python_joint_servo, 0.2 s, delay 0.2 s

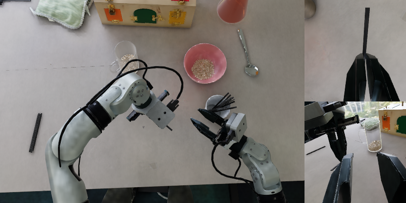R joints -9 -51 -4 -22 62 25 35, 286 -106 172, 55 83 -5, 79 -55 -27, 27. L joints -103 36 -89 27 -36 -1 -78, 290 0 120, -24 -36 -90, -75 66 -6, 3. Camera 158 2 860, 23 2 -97, 4 -100 -1
right.servo_j([-0.151, -0.892, -0.074, -0.378, 1.085, 0.442, 0.616])
right.gripper.move(0.027)
left.servo_j([-1.790, 0.633, -1.559, 0.473, -0.627, -0.016, -1.358])
left.gripper.move(0.003)

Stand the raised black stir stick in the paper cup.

right.servo_j([-0.106, -0.797, -0.027, -0.454, 1.028, 0.348, 0.600])
right.gripper.move(0.028)
left.servo_j([-1.821, 0.714, -1.510, 0.457, -0.753, 0.145, -1.367])
left.gripper.move(0.000)
